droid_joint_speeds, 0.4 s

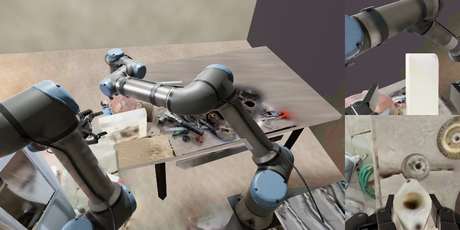R joints -48 -139 -52 -78 95 41, 672 135 106, -5 6 -100, 1 -100 -6, 45. L joints -54 -113 -108 -157 39 216, 417 212 260, -2 -98 19, -93 -5 -37, 87. Camera -256 90 953, 67 -17 -72, -25 -97 0

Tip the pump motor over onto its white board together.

[-0.01, -0.04, 0.08, -0.04, 0.00, -0.01, 0.94, -0.02, -0.03, 0.05, -0.02, -0.02, 0.01, 0.00]
